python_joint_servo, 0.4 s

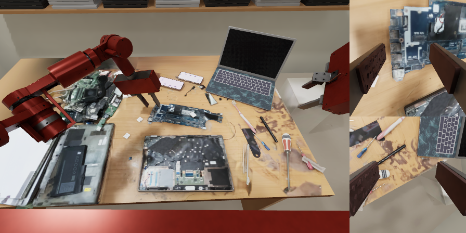R joints 166 -67 -93 -101 34 149 -57, 485 -402 244, 43 0 -90, 85 -34 40, 65. L joints -154 -100 144 -42 -55 79 -28, 618 102 65, 6 -33 -94, -23 -92 31, 51. Torso joints 577. Base. Head 0 52. Camera 113 0 605, 63 0 -78, 0 -100 0
right.servo_j([2.895, -1.163, -1.618, -1.759, 0.598, 2.594, -0.994])
right.gripper.move(0.065)
left.servo_j([-2.689, -1.746, 2.511, -0.728, -0.968, 1.378, -0.489])
left.gripper.move(0.051)
torso.move(0.577)
base.move(0.000, 0.000, 0.000)
head.move(0.000, 0.905)

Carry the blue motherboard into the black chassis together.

right.gripper.move(0.064)
left.servo_j([-2.692, -1.755, 2.515, -0.713, -0.968, 1.365, -0.479])
left.gripper.move(0.050)
